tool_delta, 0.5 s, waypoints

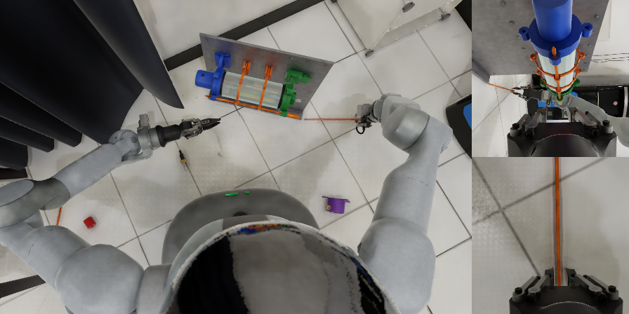R 508 1242 396, 1 98 19, 0 -19 98, 16. L -62 949 293, 96 8 28, 8 -100 2, 31. Camera 1268, 0 98 18, 100 0 0

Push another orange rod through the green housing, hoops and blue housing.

R502502514500500500497 L500500500500500500499
